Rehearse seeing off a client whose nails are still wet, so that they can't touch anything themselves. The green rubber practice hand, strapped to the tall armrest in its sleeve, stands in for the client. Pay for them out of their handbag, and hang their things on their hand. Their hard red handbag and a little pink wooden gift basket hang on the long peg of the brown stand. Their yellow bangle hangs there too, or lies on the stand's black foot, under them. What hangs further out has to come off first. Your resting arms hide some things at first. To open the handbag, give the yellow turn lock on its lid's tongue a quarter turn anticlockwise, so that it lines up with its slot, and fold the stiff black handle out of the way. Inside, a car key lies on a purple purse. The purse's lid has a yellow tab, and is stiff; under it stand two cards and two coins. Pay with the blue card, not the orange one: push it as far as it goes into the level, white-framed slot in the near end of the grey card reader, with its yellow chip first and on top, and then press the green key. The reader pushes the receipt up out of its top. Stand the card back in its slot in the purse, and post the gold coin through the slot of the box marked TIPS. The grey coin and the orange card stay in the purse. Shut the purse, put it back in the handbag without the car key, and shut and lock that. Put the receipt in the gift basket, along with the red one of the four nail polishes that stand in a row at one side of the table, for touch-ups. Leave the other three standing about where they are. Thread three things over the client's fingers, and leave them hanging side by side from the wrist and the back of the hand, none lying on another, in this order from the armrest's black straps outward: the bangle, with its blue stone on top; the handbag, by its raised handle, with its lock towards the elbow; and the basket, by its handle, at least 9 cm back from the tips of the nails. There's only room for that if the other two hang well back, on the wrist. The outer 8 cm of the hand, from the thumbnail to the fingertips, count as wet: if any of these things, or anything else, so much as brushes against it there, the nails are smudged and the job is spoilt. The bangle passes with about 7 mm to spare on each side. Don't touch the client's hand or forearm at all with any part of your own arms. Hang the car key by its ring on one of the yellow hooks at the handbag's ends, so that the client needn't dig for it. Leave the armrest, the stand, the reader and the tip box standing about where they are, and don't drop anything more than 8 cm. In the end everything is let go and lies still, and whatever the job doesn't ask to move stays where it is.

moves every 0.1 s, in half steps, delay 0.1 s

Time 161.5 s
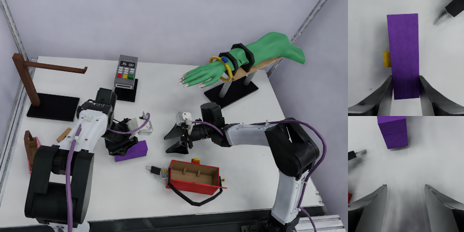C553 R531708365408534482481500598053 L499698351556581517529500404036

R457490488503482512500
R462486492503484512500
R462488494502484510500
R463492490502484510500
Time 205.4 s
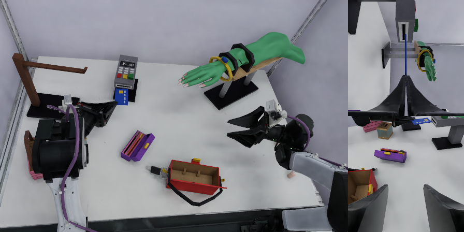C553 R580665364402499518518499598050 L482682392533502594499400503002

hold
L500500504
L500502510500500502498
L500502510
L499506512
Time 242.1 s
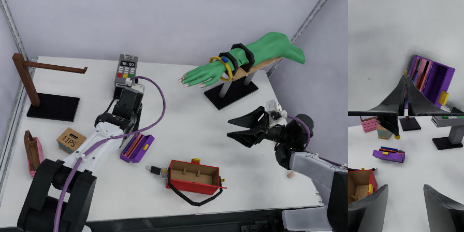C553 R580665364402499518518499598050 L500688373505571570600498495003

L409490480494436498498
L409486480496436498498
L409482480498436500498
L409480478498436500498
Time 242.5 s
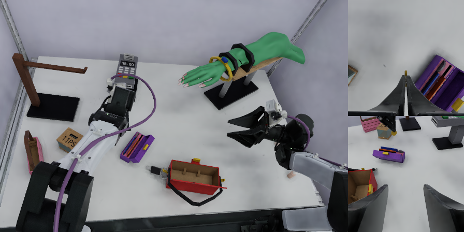C553 R580665364402499518518499598050 L489688372486574566597497523003

L409480476498436500498
L409480474498436500498
L409484472496436502498
L408490470496436502498
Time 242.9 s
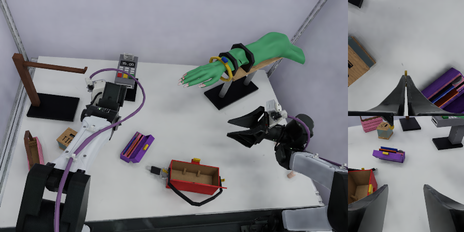C553 R580665364402499518518499598050 L477686371470575559587496549003

L410498468494436502498
L410506468490436502498
L410514466488436503498
L416514468488440505498
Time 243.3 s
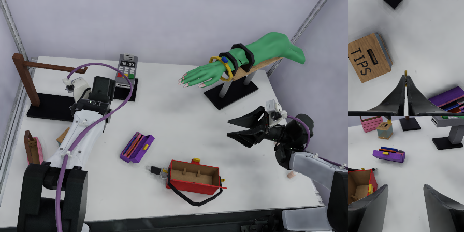C553 R580665364402499518518499598050 L465685370456576548570495571003

L434510467490452504498
L444512469492460504498
L453514472492466504498
L455516474492470506498
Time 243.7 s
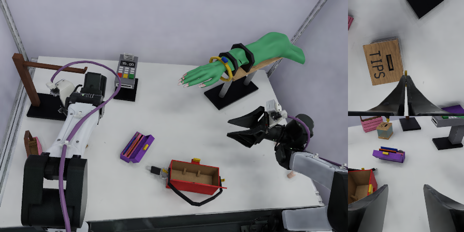C553 R580665364402499518518499598050 L458687369449578537555496583003

L463514478492476506498
L473514479492484506498
L477514481494488506498
L479518483494490506498
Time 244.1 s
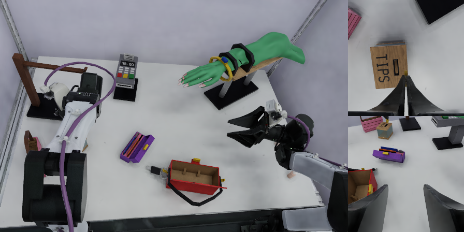C553 R580665364402499518518499598050 L455688368447578533549496587003

L479524483492490508497
L479530483492490508497
L479530481492490508497
L481526479492492506497
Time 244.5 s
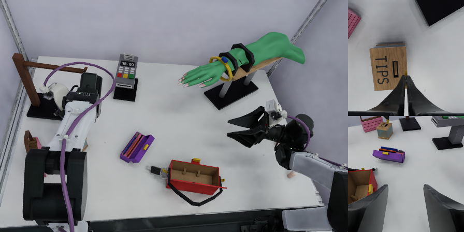C553 R580665364402499518518499598050 L455689369446578533548496588003

L483522477492492506497
L483520477492492506497
L483522475490492506497
L483522475490492506497
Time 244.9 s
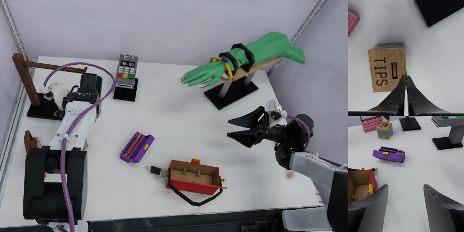C553 R580665364402499518518499598050 L455690369446578533547496588003

L485518477490494506497
L489512483492496504497
L493506488
L498502492
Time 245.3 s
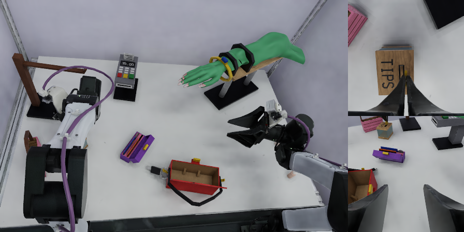C553 R580665364402499518518499598050 L453692367443577529545499589003

L500502494
L502502496
hold
hold
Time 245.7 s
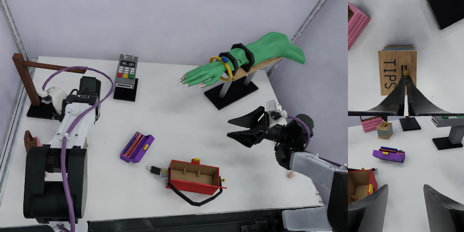C553 R580665364402499518518499598050 L452692366443577528545501589003

hold
hold
hold
L500498502
L500498502500504502497
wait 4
L500498500
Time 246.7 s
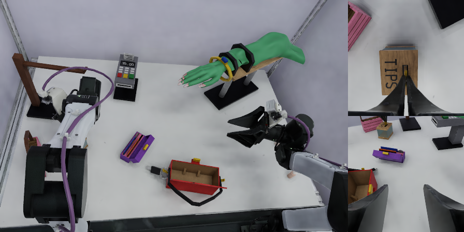C553 R580665364402499518518499598050 L452692366443577527545502589003

L500498500498504502497
hold
L500496502
L500496502
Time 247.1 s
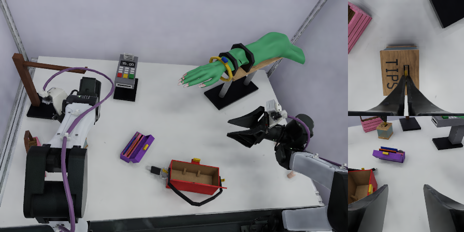C553 R580665364402499518518499598050 L452693366443577527547503588003

L500496502
L500496502
L498496502
L498496502
L500496502
L500496502
L500496502
L500496502
L500496502
L500496502
L500496504504498498497
L500496504506494498497
L502496504506494498497
L502496504506496498497
L502496504504496498497
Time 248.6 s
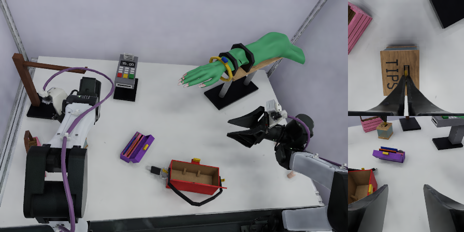C553 R580665364402499518518499598050 L452693366443577527546503589003

L500496504
L502496504
L500496504
L500496504
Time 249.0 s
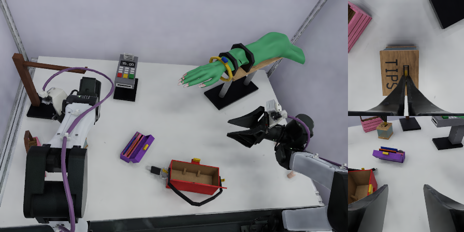C553 R580665364402499518518499598050 L452693366443577527545502589003

L500496502
hold
hold
hold
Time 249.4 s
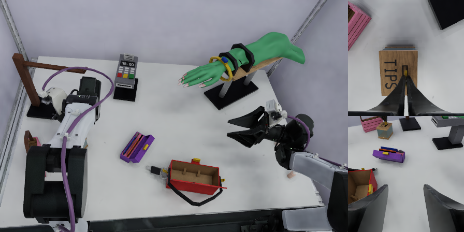C553 R580665364402499518518499598050 L452692366443577528545501589003

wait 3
L500502498498504500497
L500502496496506502497
L500502496496506502497
L500502498496506502497
L500502498496506502497
hold
hold
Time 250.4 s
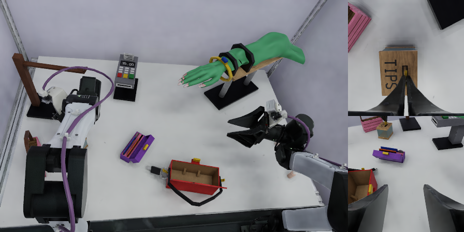C553 R580665364402499518518499598050 L452692366443577528546502589003

hold
hold
hold
hold
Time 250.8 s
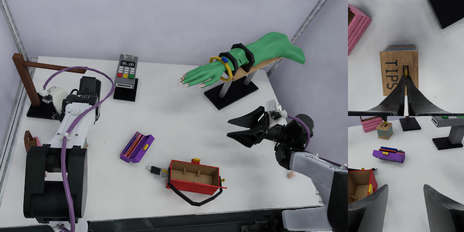C553 R580665364402499518518499598050 L452692366443577528547503588003

hold
hold
L500502500502498498497
L502502500502496498497
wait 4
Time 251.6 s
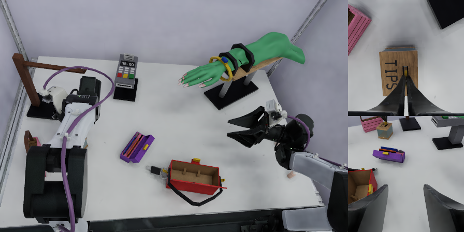C553 R580665364402499518518499598050 L452692366443577528547503588003

L500506496
L500510496496500500497
L500514496494502500497
L500518496492502500497
